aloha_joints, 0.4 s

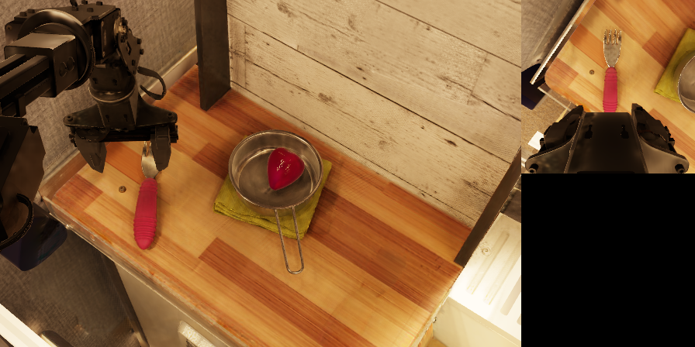R joints 32 8 26 2 59 -8, 250 147 97, -2 -1 -100, 64 -77 -1, 47. Camera 37 -170 611, 44 33 -83, 61 -80 0
[0.565, 0.131, 0.449, 0.029, 1.024, -0.142, 0.99]

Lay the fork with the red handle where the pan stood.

done
